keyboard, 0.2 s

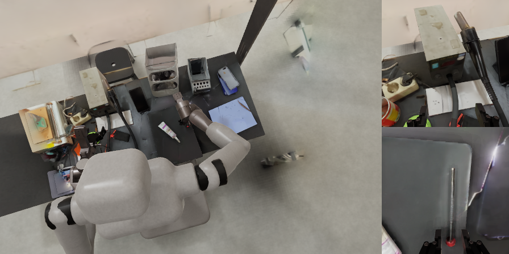R -26 1399 326, 0 100 0, 94 0 35, 28. L -486 1227 249, -9 58 81, 99 1 10, 70. Camera 1449, 0 98 21, 100 0 0

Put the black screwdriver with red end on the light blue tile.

R> a1 f3 s1 x1
